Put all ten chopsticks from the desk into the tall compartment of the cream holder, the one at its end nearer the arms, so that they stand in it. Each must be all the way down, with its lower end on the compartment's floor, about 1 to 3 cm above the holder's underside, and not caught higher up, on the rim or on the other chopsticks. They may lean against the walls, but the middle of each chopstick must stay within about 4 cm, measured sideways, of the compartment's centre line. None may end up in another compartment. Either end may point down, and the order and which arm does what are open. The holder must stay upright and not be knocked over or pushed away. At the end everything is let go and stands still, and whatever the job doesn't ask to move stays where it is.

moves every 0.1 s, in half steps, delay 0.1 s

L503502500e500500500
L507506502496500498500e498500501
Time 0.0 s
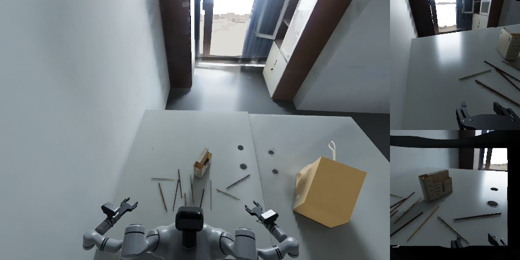C551 R591802328467555576592502539062e568761252 L388803333532558575591502460062e412763261

L516512505491502495500e498500504
L522516506488504494500e496500505
L529518508487504493500e498500507
L535522509483504491500e497500510
L541526511478504491500e497500510
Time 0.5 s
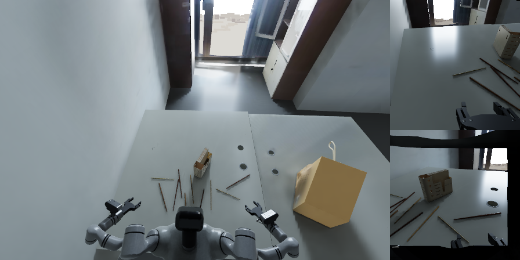C551 R591802328467555576592502539062e568761252 L395808334538564566590490458062e412763262

L546530510477506493500e496500511
L546532507474506492500e495500514
L548532503471504495500e497500515
L548532503470504498500e498500514
L551534501469502499500e497500515
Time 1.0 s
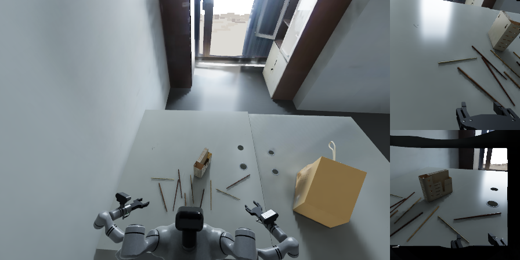C551 R591802328467555576592502539062e568761252 L409817335546576546587472460062e411763265

L548532501470502503500e497500515
L547530499472502506500e498500517
L543530497472500509500e498500517
L542530496473498511500e496498518
L540526497475498514500e496498518
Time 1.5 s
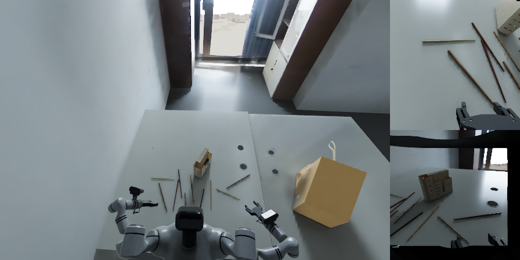C551 R591802328467555576592502539062e568761252 L422826333542588523589465470062e411763269

L538524496479498516500e497498520
L534520499483498518500e499498518
L532518498486496521500e497498520
L531516501490496520500e496498518
L530512502495496519500e498498517
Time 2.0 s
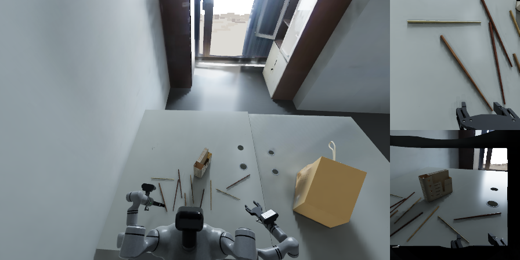C551 R591802328467555576592502539062e568761252 L433832331527596508595476480062e411762274

L530510502497496520500e499498518
L532508506501496517500e499498518
L529506505503496518500e499496518
L529504505507496515500e498496517
L531502504507498512500e498496517
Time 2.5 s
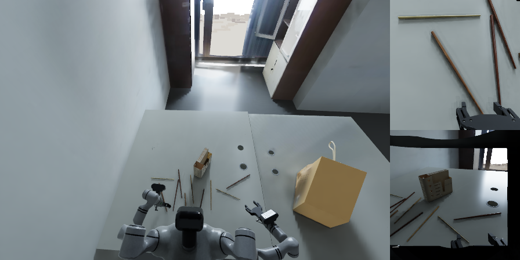C551 R591802328467555576592502539062e568761252 L441834331512599508598489485062e410762278

L530500502509498511500e499496516
L530498502509498508500e499498516
L528498501509498505500e500498513
L527498502509498505500e500498513
L524498502508498504500e500498513
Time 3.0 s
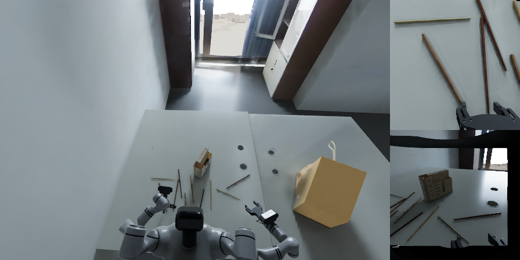C551 R591802328467555576592502539062e568761252 L450835330504599515599498488062e410761281

L521498501507500502500e500498510
L519498498507500502500e499498508
L514498499506500501500e498498507
L511498501e498498504
L504498502503500500500e500498503
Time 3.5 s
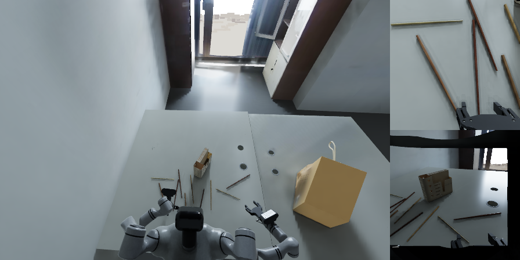C551 R591802328467555576592502539062e568761252 L455835329503598520599500489062e411761283

Le498500501
hold
hold
hold
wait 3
L500504503500498500460
